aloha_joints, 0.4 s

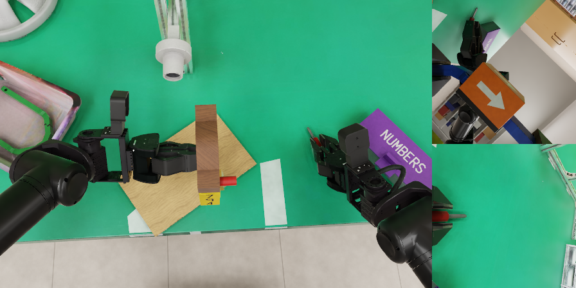R joints -8 -43 31 -95 -45 29 -6, 532 -245 20, 75 28 -60, 35 -94 0, 18. L joints -54 37 -86 -68 92 12 -59, 465 15 161, -1 -100 -2, -71 0 70, 12. Camera 207 4 978, 33 -1 -94, -4 -100 0
[-0.941, 0.643, -1.508, -1.181, 1.614, 0.212, -1.027, 0.11, -0.145, -0.747, 0.534, -1.661, -0.786, 0.504, -0.103, 0.17]

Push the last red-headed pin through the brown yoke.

[-0.941, 0.643, -1.508, -1.181, 1.614, 0.212, -1.027, 0.00, -0.149, -0.778, 0.515, -1.726, -0.823, 0.554, -0.114, 0.00]
